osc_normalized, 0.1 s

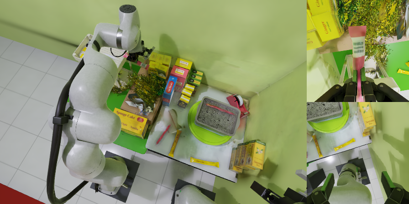R 149 -369 506, 25 -7 -97, -26 -96 0, 91. L 617 321 311, -2 -1 -100, -99 16 2, 10. Camera 107 26 1134, 33 12 -93, 34 -94 0

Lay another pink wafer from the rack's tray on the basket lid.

[0.000, 0.000, 0.000, 0.000, 0.000, 0.000, -1.00, -0.017, -0.090, -0.008, -0.006, 0.000, 0.006, 0.80]
